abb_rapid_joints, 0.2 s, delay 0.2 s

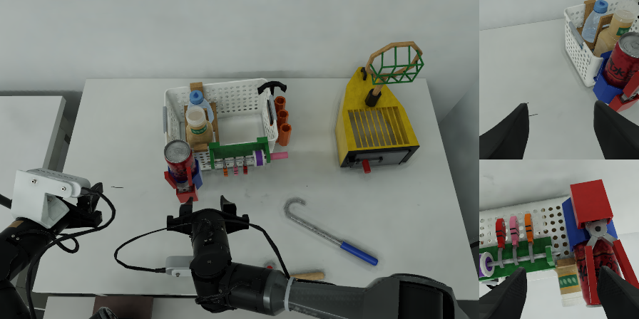R joints 78 108 -83 -54 58 -78, 241 98 181, 75 17 -64, -8 98 17, 53. L joints 42 47 -43 -51 65 66, 237 308 267, 80 -18 -58, -22 -98 0, 49. Camera 3 14 854, 44 3 -90, 2 -100 -3
T_ROB_R: MoveAbsJ [77.7,107.8,-82.6,-53.6,57.9,-77.5], vmax, fine, tool0;
T_ROB_R: g_MoveTo 53.2;
T_ROB_L: MoveAbsJ [42.3,46.6,-42.6,-50.7,64.6,65.8], vmax, fine, tool0;
T_ROB_L: g_MoveTo 48.8;

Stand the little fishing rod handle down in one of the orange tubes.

T_ROB_R: MoveAbsJ [75.0,103.8,-75.8,-40.4,57.3,-67.4], vmax, fine, tool0;
T_ROB_R: g_MoveTo 45.4;
T_ROB_L: g_MoveTo 48.6;
